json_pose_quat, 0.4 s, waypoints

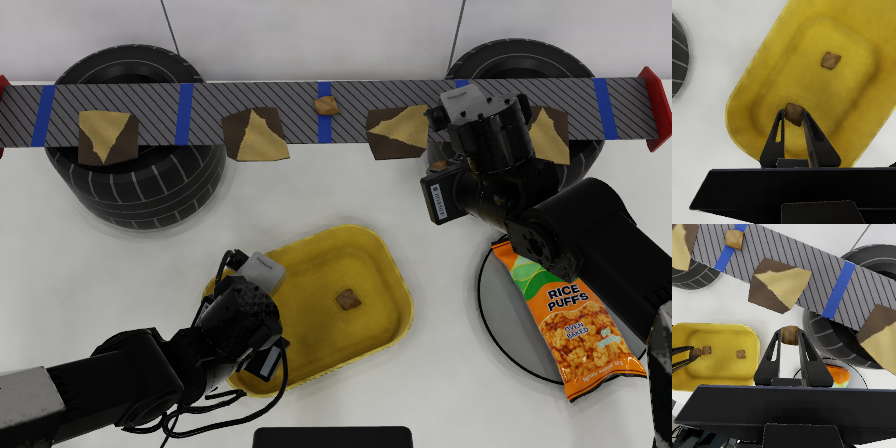R 389 -116 175, 63 29 -72, 42 -91 0, 24. L 248 90 53, 52 -31 -80, -52 -85 -1, 26. Camera 5 -2 851, 42 1 -91, 1 -100 0
{"right": {"position": [0.389, -0.116, 0.175], "rotation": [0.079, -0.906, -0.201, -0.364], "gripper": 0.024}, "left": {"position": [0.248, 0.090, 0.053], "rotation": [0.081, 0.912, -0.259, 0.308], "gripper": 0.026}}

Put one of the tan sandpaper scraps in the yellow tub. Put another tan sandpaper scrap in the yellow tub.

{"right": {"position": [0.339, -0.075, 0.159], "rotation": [0.093, -0.900, -0.230, -0.359], "gripper": 0.000}, "left": {"position": [0.244, 0.082, 0.049], "rotation": [0.093, 0.906, -0.265, 0.317], "gripper": 0.042}}
